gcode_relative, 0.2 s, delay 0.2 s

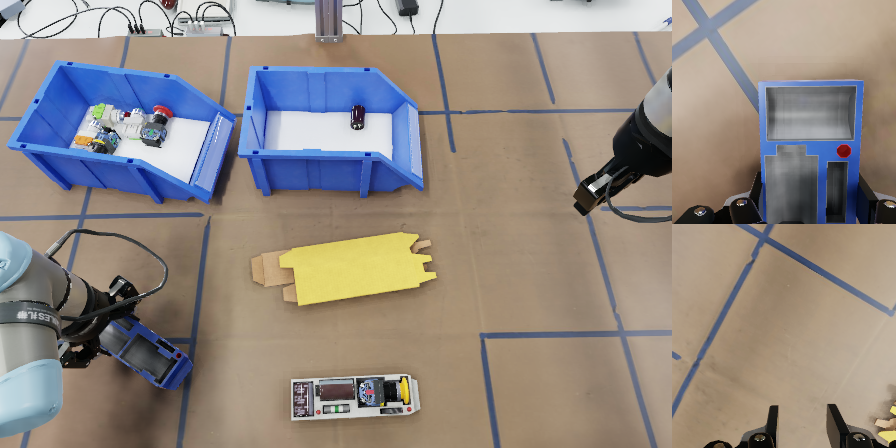R 449 -358 227, -1 0 -100, -50 86 1, 36. L 317 346 45, 0 0 -100, 84 -54 0, 61. Camera 152 2 771, 44 -1 -90, -2 -100 0

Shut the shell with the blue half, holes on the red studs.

T2 G91 G1 X29.7 Y-40.8 Z35.6 A-8.2 B-6.1 C2.7 S41.7
